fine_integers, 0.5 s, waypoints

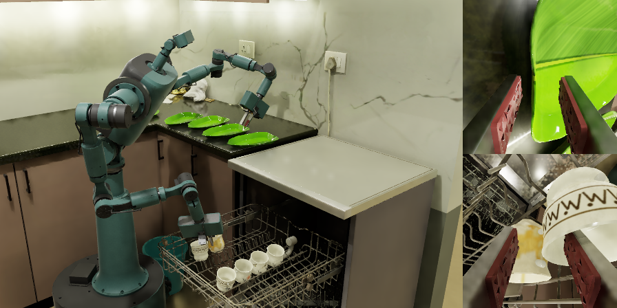R 267 -183 -255, 13 40 -91, -99 -2 -15, 29. L 357 454 35, -44 -41 -80, -58 -55 60, 24. Camera 520 -1715 671, -10 93 -34, 99 10 0
26693,-18340,-25547,-19866,18900,2610,2898,35702,45439,3497,23234,-10000,-3462,2351

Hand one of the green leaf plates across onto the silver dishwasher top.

25999,-19228,-20558,-19859,18942,2628,2884,34960,44786,2352,23218,-10041,-3303,0
